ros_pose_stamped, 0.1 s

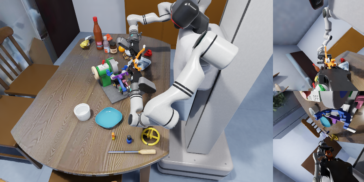R 282 -53 266, -20 96 -18, -68 -27 -69, 24. L 285 -11 247, 19 -97 18, -67 -26 -69, 23. Camera 158 725 807, 11 -70 -71, -99 -15 -1
right_pose: {position: {x: 0.2823, y: -0.0532, z: 0.2659}, orientation: {x: -0.735, y: 0.225, z: 0.308, w: 0.561}}
right_gripper: {position: 0.0236}
left_pose: {position: {x: 0.2854, y: -0.0113, z: 0.2468}, orientation: {x: 0.304, y: -0.565, z: 0.734, w: 0.225}}
left_gripper: {position: 0.0235}

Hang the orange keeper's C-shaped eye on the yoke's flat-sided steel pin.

right_pose: {position: {x: 0.2823, y: -0.0533, z: 0.2657}, orientation: {x: -0.734, y: 0.225, z: 0.309, w: 0.561}}
right_gripper: {position: 0.0000}
left_pose: {position: {x: 0.2853, y: -0.0114, z: 0.2466}, orientation: {x: 0.304, y: -0.564, z: 0.734, w: 0.224}}
left_gripper: {position: 0.0359}
